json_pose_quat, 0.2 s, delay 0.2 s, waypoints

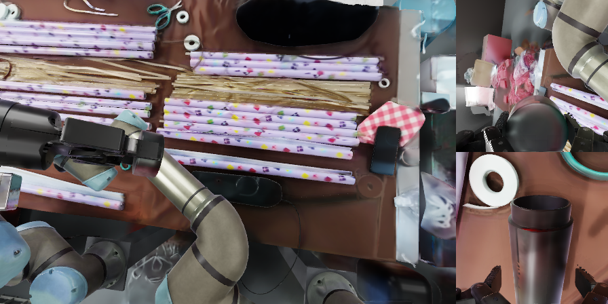R 362 521 47, -3 39 -92, -91 -40 -14, 87. L 346 87 508, 0 -86 -52, -13 51 -85, 67. Camera 317 -54 838, 14 7 -99, 11 -99 -5
{"right": {"position": [0.362, 0.521, 0.047], "rotation": [0.161, -0.828, 0.523, 0.118], "gripper": 0.087}, "left": {"position": [0.346, 0.087, 0.508], "rotation": [0.033, 0.055, -0.869, 0.490], "gripper": 0.067}}

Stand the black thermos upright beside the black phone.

{"right": {"position": [0.361, 0.529, 0.027], "rotation": [0.164, -0.826, 0.525, 0.122]}, "left": {"position": [0.347, 0.086, 0.507], "rotation": [0.034, 0.059, -0.868, 0.491], "gripper": 0.027}}
